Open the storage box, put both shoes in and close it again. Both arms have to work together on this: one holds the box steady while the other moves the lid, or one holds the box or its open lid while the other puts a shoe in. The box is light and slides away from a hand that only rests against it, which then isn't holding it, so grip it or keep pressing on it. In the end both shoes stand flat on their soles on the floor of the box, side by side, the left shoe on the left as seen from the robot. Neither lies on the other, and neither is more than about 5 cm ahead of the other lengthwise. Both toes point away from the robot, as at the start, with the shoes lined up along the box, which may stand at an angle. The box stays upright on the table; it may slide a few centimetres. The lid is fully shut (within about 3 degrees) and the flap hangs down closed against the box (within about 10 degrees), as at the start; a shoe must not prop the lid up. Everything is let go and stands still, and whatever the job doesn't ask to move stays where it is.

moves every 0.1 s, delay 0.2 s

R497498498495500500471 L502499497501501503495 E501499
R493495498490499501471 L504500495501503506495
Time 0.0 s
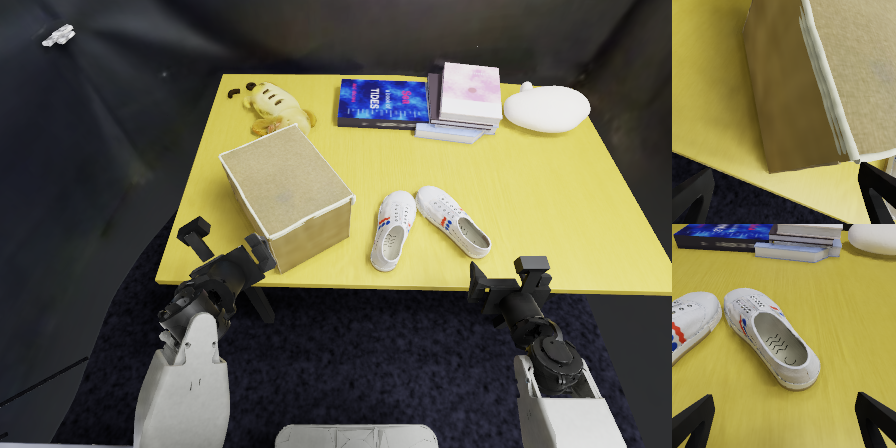C557 R581652323502536593600498499089e573641164 L458640325504563578586458529089e450646182 E500558

R490491498487499501483 L505500494502504508500e469494493
R489487500487500501500 L504502494502504509500e464492493
R489487500487500501500 L503502493502505511500
R490488500487499501500e535507523 L503500494502505512500
R490488500487499501500e625491538 L507500495502505511500
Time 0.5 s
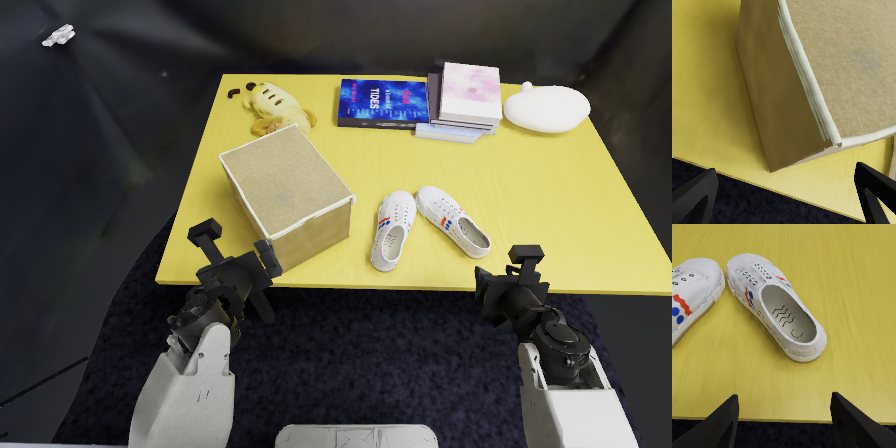C557 R578651320502556583600498499058e574642169 L461639323501560580592467523084e441644180 E500558

R489490497483498500500e657479554 L507501496502505510500
R492492493479498498500e661471568 L505501497502505510500
R490491490475497498500e655466579 L505501497502505511500
R490492488475497498472e631469572 L506500498502505511500
R495494486475497496472e610461562 L505500499502505510500
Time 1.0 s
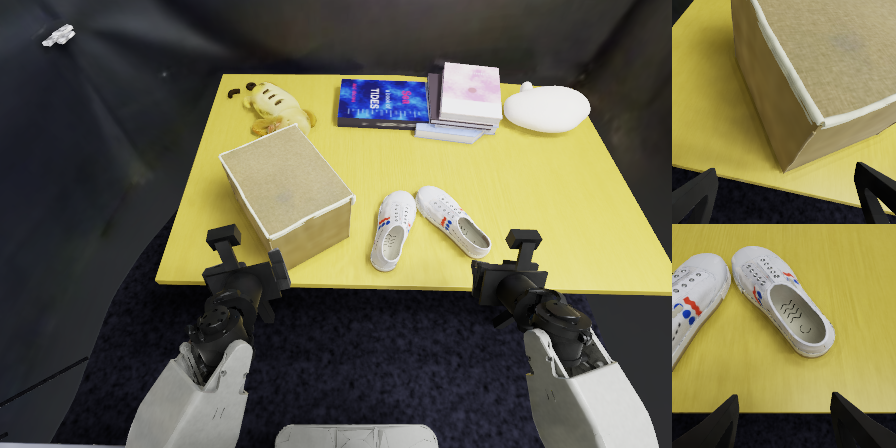C557 R575647321501563578600502497058e592642177 L464638321497556582598485514084e430641180 E500558

R498495485477497495484e588454552 L505500500503505510500
R500494486480497495500e570458542 L504499500502505511500e486476499
R503495490484497495500e549461531 L504496500502505511500e490474500
R503494495490498496500e531473521 L505497501502504510500
R502489501496499498500 L508499500501505510500
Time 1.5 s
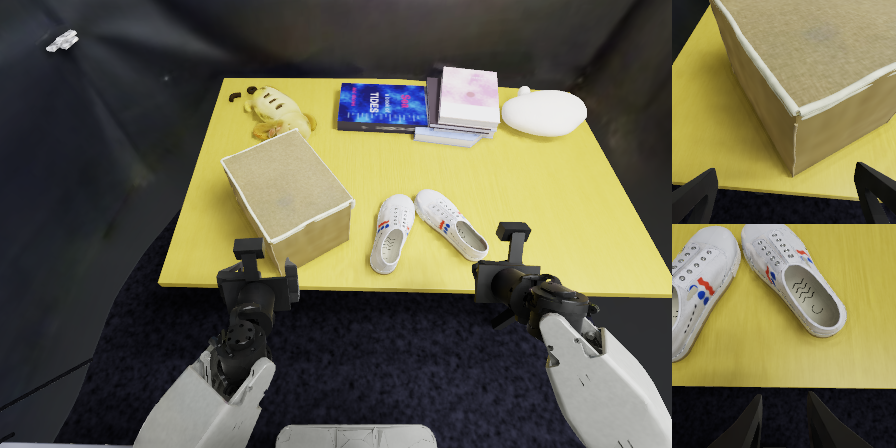C558 R570649318498575566600503499028e614640188 L465643318493551585600501507084e420639177 E500558

R498487502498500501500e499480503 L504496502502505511500e489475505
R497490501 L504496503503505511500
R497489501498500501500 L505497502502505511500
R497489502498500501500 L505498502502505511500
R497489502498500501500 L503496503502504511500e495479506
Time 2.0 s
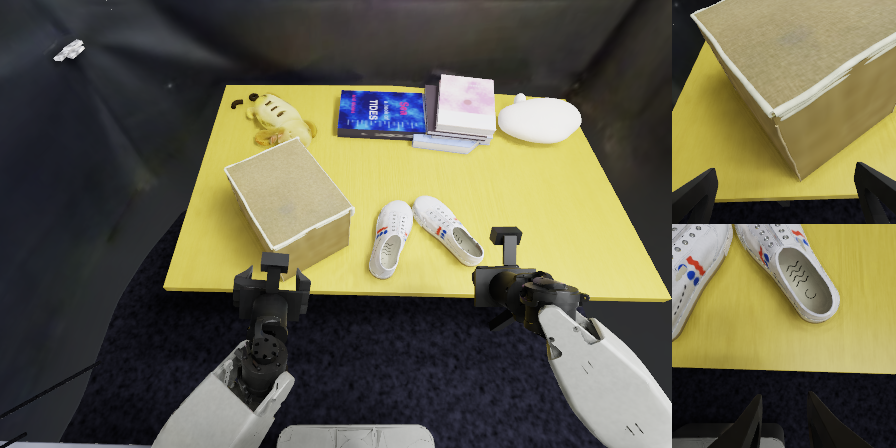C558 R572654318500582558600499501028e623635195 L470649319491546588598520499084e417636180 E500558

R498490502498500501500 L504496503502504511500e498477505
R497489501497500501500 L507497502502505511500
R498487501 L507496502502505510500
R497489502498500501500 L504496504503505511500
R497490502e496480502 L504497504503505511500e498478506
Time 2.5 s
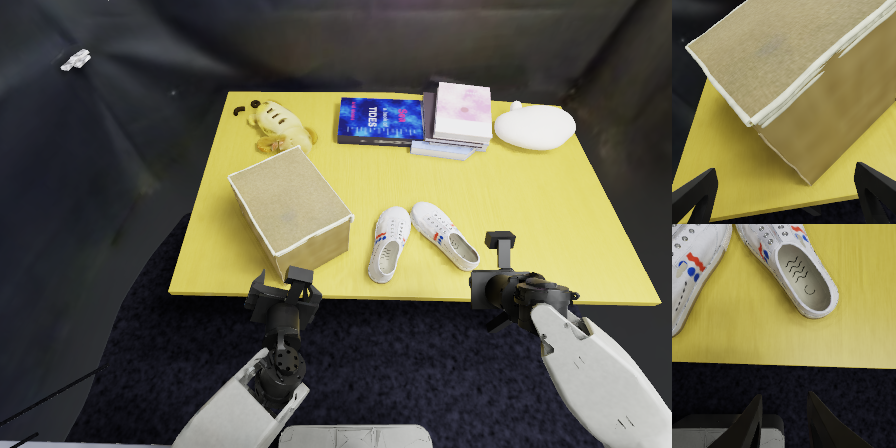C558 R572658317500584554600499502028e624634195 L474656318490540591592539493084e415634182 E500558

R497488502497501500500 L505498502501505511500e501474505
R498486502 L504494503502504511500
R496486502498500502500 L508495502502505510500
R497489502 L505496506503505511500
R497489502498500501500 L502497506502504512500
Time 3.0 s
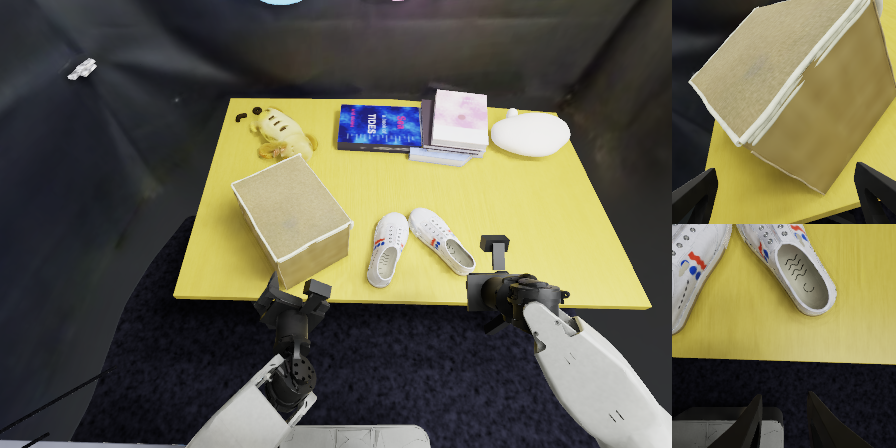C558 R572664317501586551600498501028e623635196 L477663319492534594582556487084e411635186 E500558

R497490501 L503497507502504511500e501482509
R497489501498500501500 L504497505502504510500e502486508
R498488502498500501500 L505496505502504510500
R498490502 L508499505502505510500
R498488502498500501500 L505497507502504511500
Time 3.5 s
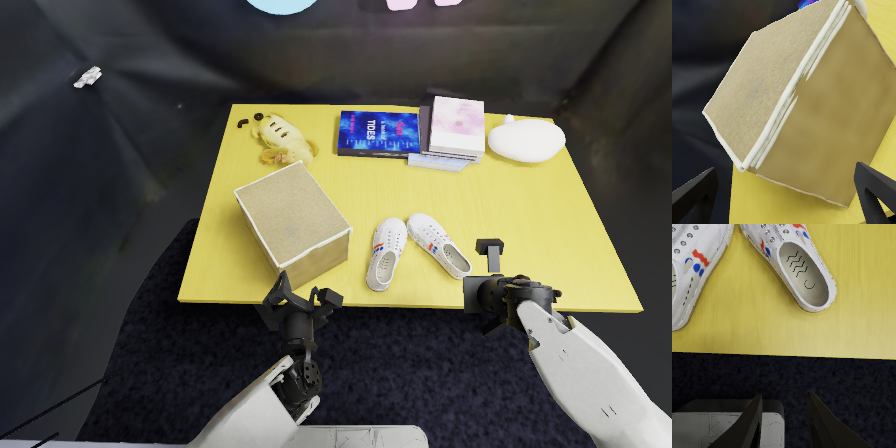C558 R574669318500588548600499501028e625636198 L482670322493528596569571485084e413636192 E500558

R497489501 L503496508503504511500
R497488502498500501500 L506496508502504510500
R498490502497500500500 L508498508502504510500
R497489502 L512498508501503508500
R497486502498501501500 L516495508501502506500e517488508
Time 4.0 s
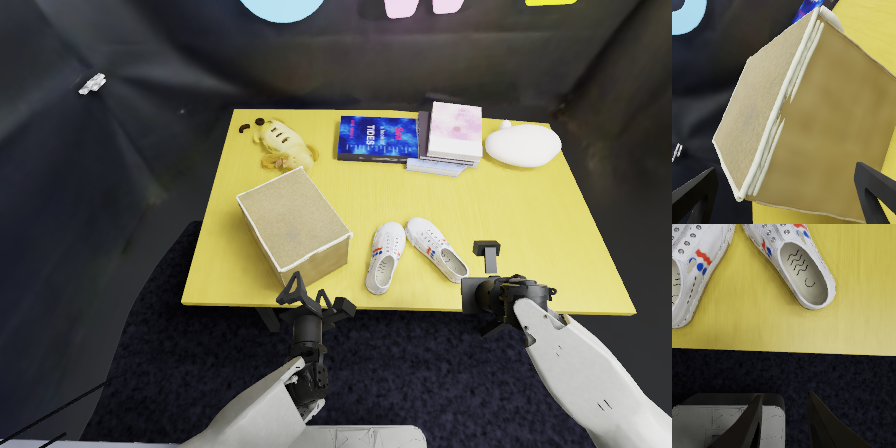C558 R572671315501589545600499501028e622634196 L484674323498522597554583482084e410636197 E500558

R498488502 L521495508502502505500e520496507
R497489502498500501500 L523499507500502504500
R496490502497500501500 L523500506500502504500
R497489502 L521498508501501505500
R497486502499500502500e498481504 L521495508501501504500e522490509
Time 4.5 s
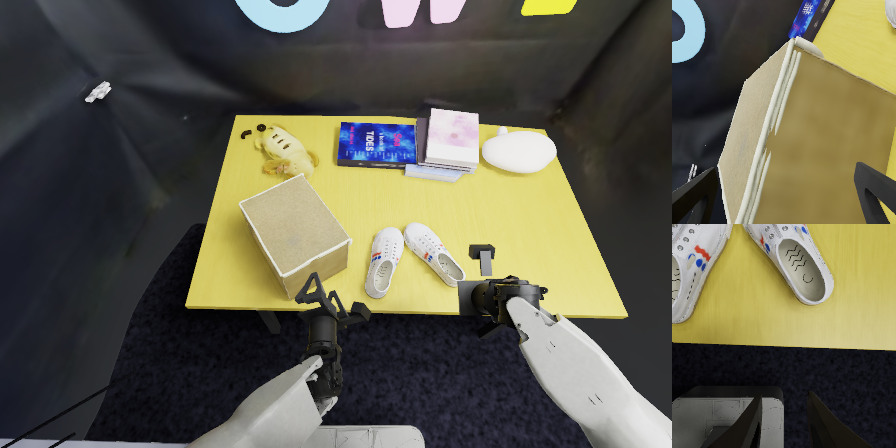C558 R572678315501591541600498501028e622637197 L492685325499520598544588482084e416642202 E500558

R496489502498500502500 L522496508501502504500
R497488502 L523498506501502504500
R497489502498500501500 L523499505501502504500
R498491502e496480505 L521501506500501505500e526486508
R497489502497501500500 L522498505500502505500
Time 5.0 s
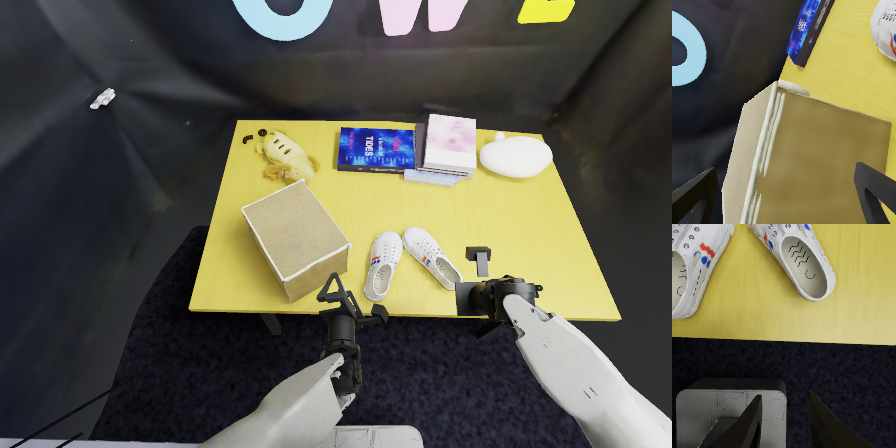C558 R572681316500592538600500501028e623636199 L503690328501518598537591483084e425645207 E500558

R497487503 L524494504501502504500
R495486503498500502500e502487505 L524493504501502504500e521493507
R496489502 L521496505501501504500
R497489502498500501500e502480506 L521499503500501504500e525486507
R498490502 L521499504501502504500
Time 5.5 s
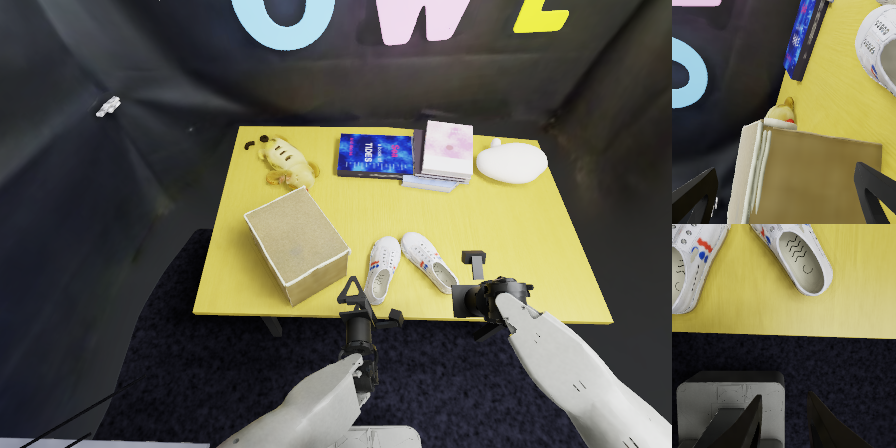C558 R572687315500594534600499501028e622637201 L514700330503517599528595483084e436648211 E500558

R497488502498500501500 L522498505501502504500
R498490502 L523497505501502504500
R499489502498500501500 L524496505501502504500
R509496505500500504500 L524496504501502504500
R518501507502500507500 L522498504500501504500e520500503
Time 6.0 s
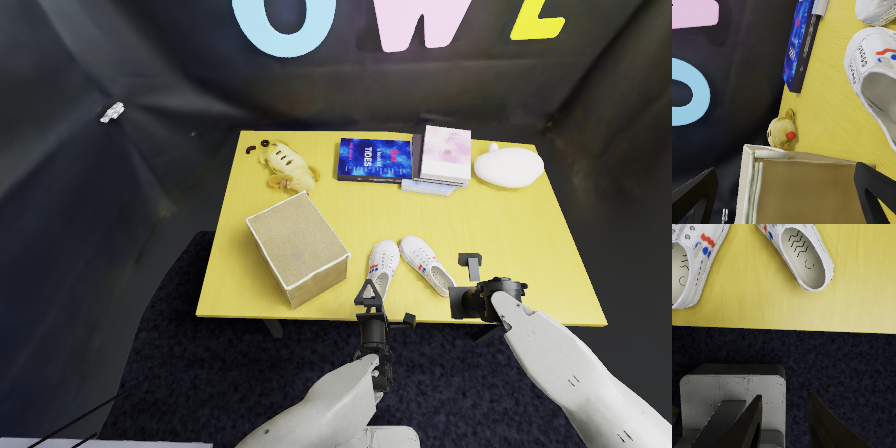C558 R573692314500595531600500501028e625637202 L525708330505515599521597484084e448652213 E500558

R528507507503500507500e545471507 L516498503501501503500e516503499
R530510506503500506500e548467510 L510501501
R526512505503499506500e544468511 L506505500499500502500
R524509507503500505500e535472510 L503506500
R521506508502500503500 L503505501
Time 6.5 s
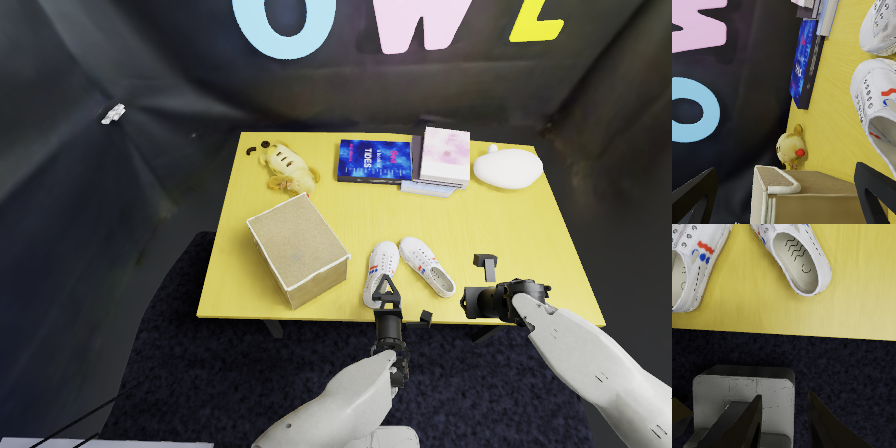C558 R579692316491594532600509502028e635627204 L534703334507513599516598486084e455649217 E500558

R511503507502500503500 L502505500
R504503505502500503500e513488508 L503505500e507503495
R503503503502500503500e515487509 L503504500e508503494
R508502505501500503500 L502504500500500501500
R512500510502501502500 L503505498
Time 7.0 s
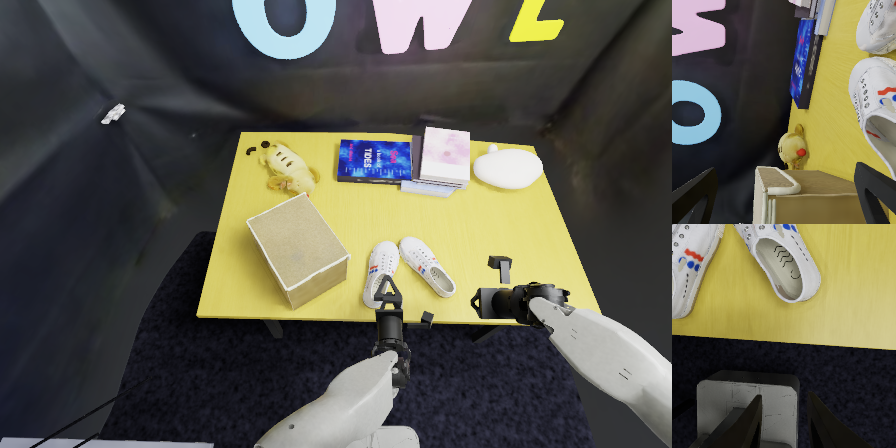C558 R586696317483592534599517503028e646617208 L534704334507513599514598486084e456649217 E500558

R507501507502500502500 L502507498
R503502504502500502500e509492506 L502506499
R501502503e507494506 L502505499e506502495
R501500504 L501504499e505502495
R500498506 L501505498
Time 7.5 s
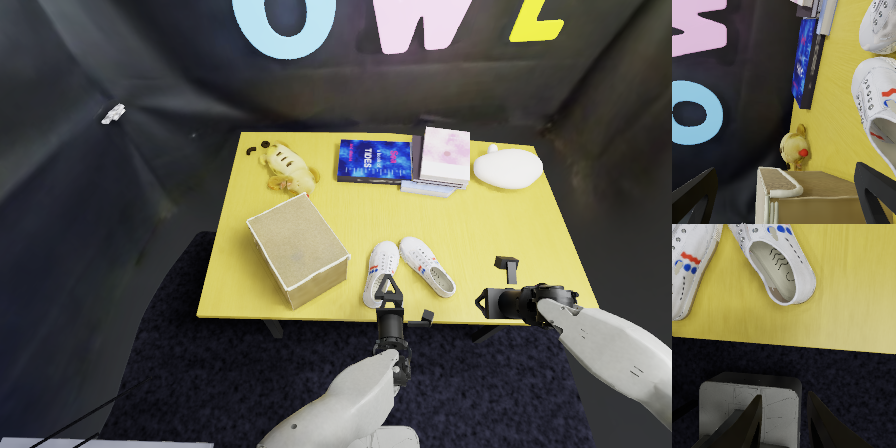C558 R590697318481592536598519503028e651612209 L535703334507512599513598487084e457649217 E500558

R497499505 L500505499
R497499503 L500504500
R497499503 L500503500
R497500503 L500502500
R498501502
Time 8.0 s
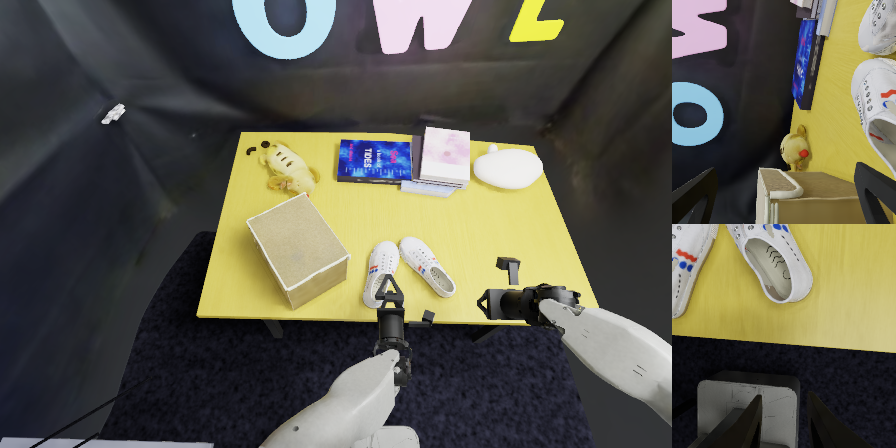C558 R591697318482592536598518503028e652611210 L535704334507512599513598487084e458649216 E500558

R498501501 L500502499
L500502500
L499502500
R500502500
R500502500
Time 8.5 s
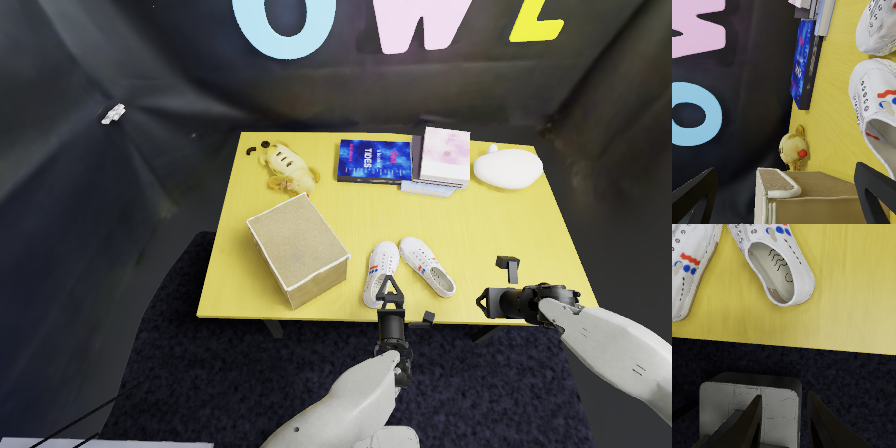C558 R590697319481591536598519503028e652611211 L535704334507513599513598486084e459649216 E500558

R500502500 L500502500
R500502500 L500502500
hold
L500502500
L500502500
R501502500
R501502500
L500502500
L500502500
L500502500
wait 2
B501495505
B502490511
L500502500 B503486516
B504483518
B505482519
R500502500 B506481519
B506481519
B506481519
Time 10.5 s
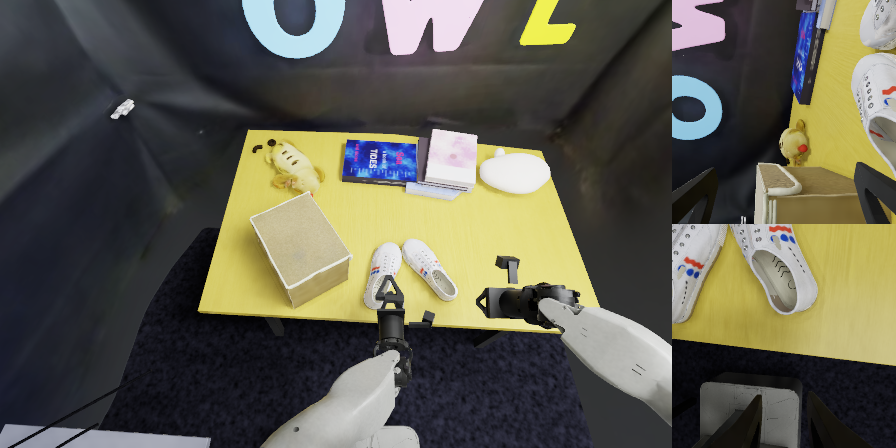C558 R595701322481591536598519503028e656615214 L539708337506513599513598486084e463653219 E500558

B506481519
B506481519
B506481518
B506481518
B506481518
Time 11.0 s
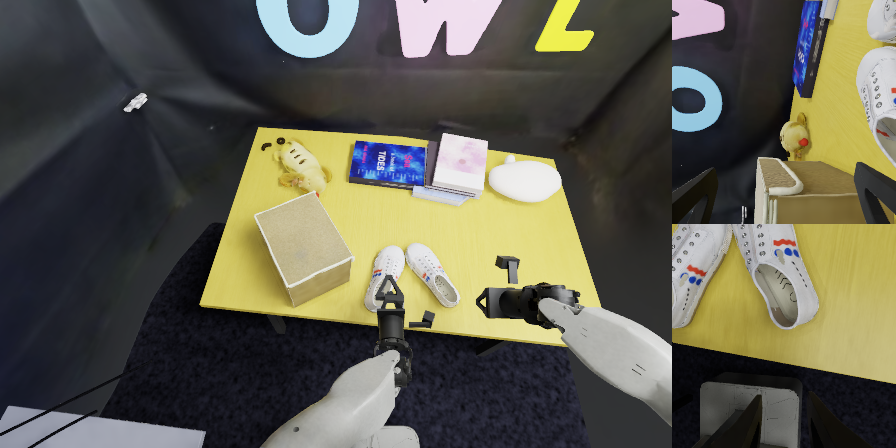C558 R591696318481591536598519504028e653611210 L536704333506513599513598486084e460649214 E500558

B506481519
B506481519
B506482519
L500502500 B506482519
B506482519
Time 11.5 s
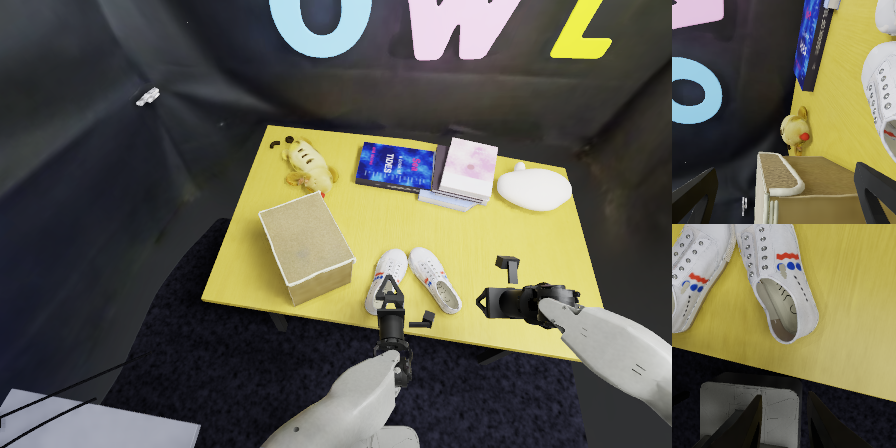C558 R589697320481591536598519503028e651612211 L534705334506513599513598486084e458650216 E500558

B506481518
B506481518
L500502500 B506481518
B506481519
B506481519
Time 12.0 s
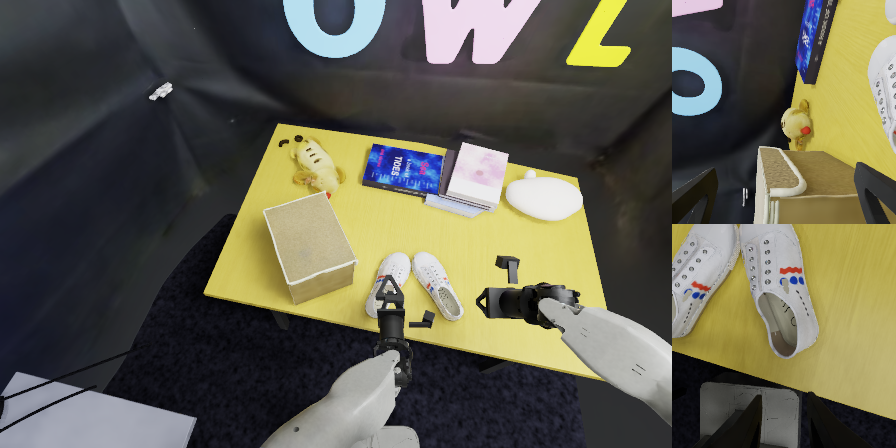C558 R588698320481591536598519503028e649613211 L533706335507513599513598486084e455651217 E500558

B506481519
B506481519
B506481519
R500502500 B506481519
B506481519
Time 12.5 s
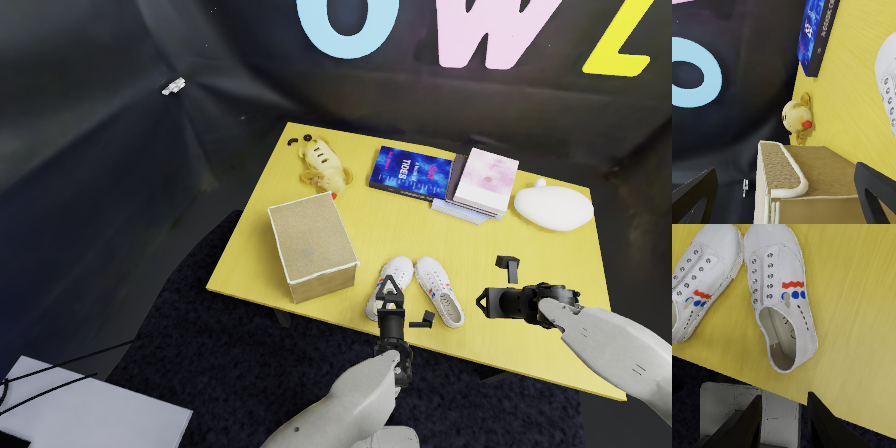C558 R591697319480591536598519504028e654612211 L536705333505513599513598487084e460650214 E500558

B506481519
B506481518
B505481518
B505481518
R500502500 B505481519
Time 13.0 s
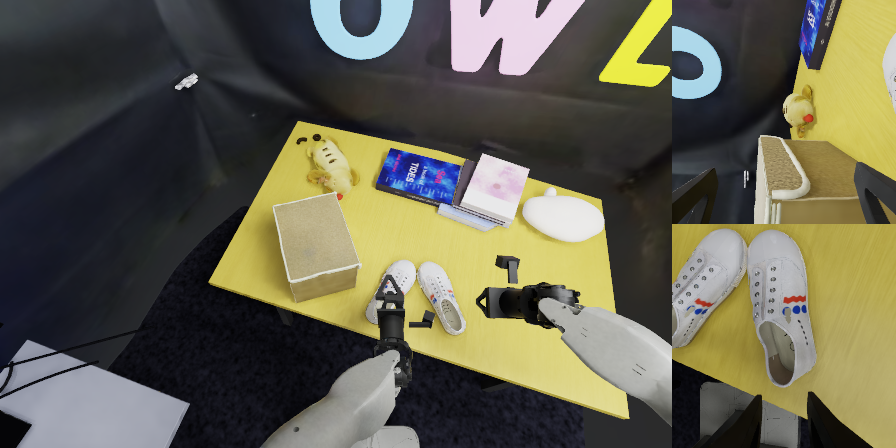C558 R591700319481591536598519503028e652615211 L536708334507513599513598486084e459653216 E500558

B506481519
B506481519
R500502500 B506481519
B506481519
B506481519
